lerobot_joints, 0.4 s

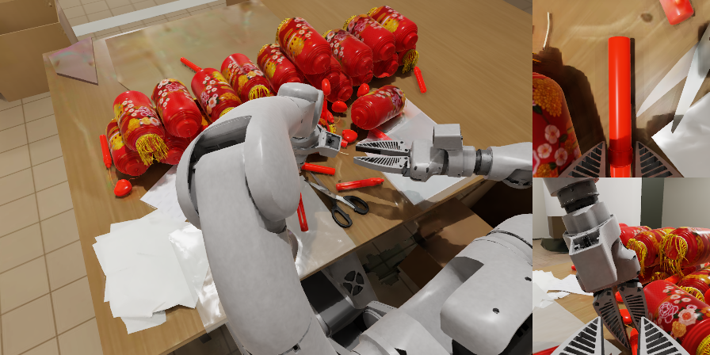R joints -149 -28 78 -161 76 -32 33, 344 -191 142, 75 63 -21, 64 -77 0, 31. L joints -60 4 135 -104 -63 8 -37, 475 -113 21, 22 -25 -94, -63 70 -33, 23. Camera 55 287 749, 48 -33 -81, -56 -83 0
{"right_j1.pos": -148.5, "right_j2.pos": -28.0, "right_j3.pos": 78.4, "right_j4.pos": -161.0, "right_j5.pos": 76.3, "right_j6.pos": -32.3, "right_j7.pos": 33.3, "right_grip.pos": 26, "left_j1.pos": -60.3, "left_j2.pos": 4.3, "left_j3.pos": 135.1, "left_j4.pos": -103.6, "left_j5.pos": -62.7, "left_j6.pos": 7.6, "left_j7.pos": -37.0, "left_grip.pos": 19}

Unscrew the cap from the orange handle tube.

{"right_j1.pos": -148.5, "right_j2.pos": -28.0, "right_j3.pos": 78.4, "right_j4.pos": -161.0, "right_j5.pos": 76.3, "right_j6.pos": -32.3, "right_j7.pos": 33.3, "right_grip.pos": 27, "left_j1.pos": -59.3, "left_j2.pos": 12.9, "left_j3.pos": 136.4, "left_j4.pos": -98.0, "left_j5.pos": -61.6, "left_j6.pos": -3.0, "left_j7.pos": -47.9, "left_grip.pos": 0}
